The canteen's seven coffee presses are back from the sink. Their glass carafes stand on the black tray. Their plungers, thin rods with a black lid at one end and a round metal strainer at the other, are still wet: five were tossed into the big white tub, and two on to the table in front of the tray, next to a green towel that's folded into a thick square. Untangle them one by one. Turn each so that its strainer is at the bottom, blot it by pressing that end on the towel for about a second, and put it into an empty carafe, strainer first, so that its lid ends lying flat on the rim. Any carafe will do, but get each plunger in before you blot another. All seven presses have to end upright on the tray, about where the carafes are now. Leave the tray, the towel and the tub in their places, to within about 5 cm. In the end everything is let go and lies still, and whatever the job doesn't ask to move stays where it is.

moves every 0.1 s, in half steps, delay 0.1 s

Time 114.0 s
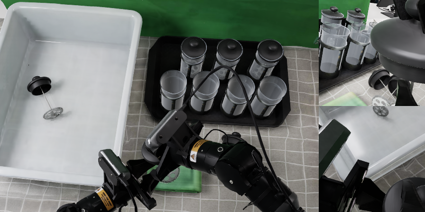C565 R497684314438567542561507579026 L502698306581514557559470425025

R500496498 L442506459495502506500
R500496498 L440508473493496509500
L433508486493488511500
L438510523489478515507
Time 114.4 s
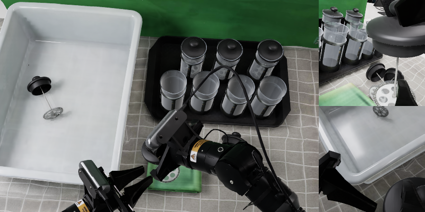C565 R497684314438567542561507579026 L492695299581514557558470424025

L447512559487470517507
L459506568487470515500
R505512514502506502490 L464502575489468515500
R510522527506512503490 L465508583485466515500
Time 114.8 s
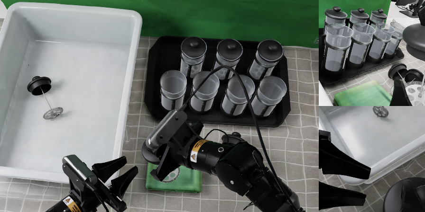C565 R497683314438566542561507579026 L484694306572521567569471434031

R511526531506514503490 L466512579485468515500
R520536543510520505490 L460516580483468515500
R526544552513524507490 L454518580481466518500
R526544550515522507490 L456518574483470515500
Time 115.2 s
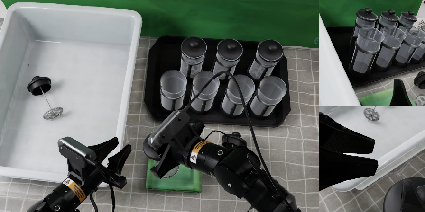C565 R498688318440563549566505575026 L479693318559529576581472448031

R528542546515520507490 L452520574481470516500
R530542542517518509490 L448522575479468516500
R527538536515516507490 L451522566479472514500
R526538528517514509490 L447526565477470514500
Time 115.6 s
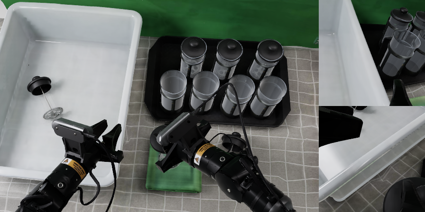C565 R502696324443556560574502568026 L473695330544539581590474464031

R526538524517512511490 L441528565475470514500
R524534518515510509490 L445528559475472512500
R523538514513508509490 L441530557473474512500
R521546508513506509490 L437534557471472510500
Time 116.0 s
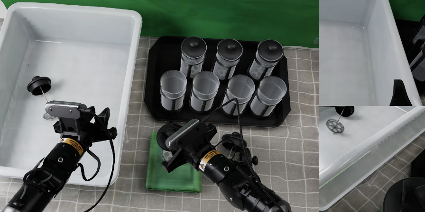C565 R506702327444548568578501563026 L465697340529550582595477480031

R517548507511504507490 L442532549475476510500
R510548505506502505490 L440536547473476508500
R506544505 L434540548468474507500
R504538504 L439538541470476506500
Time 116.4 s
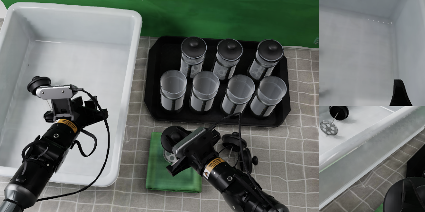C565 R509708327444541572579500561026 L456700348516561578598479496031

R504546502498502498490 L437540537468476505500
R506558500494502495490 L431544536466476503500
R506556500494500495490 L438540531470480502500
R506554498491500493490 L436544527466480499500
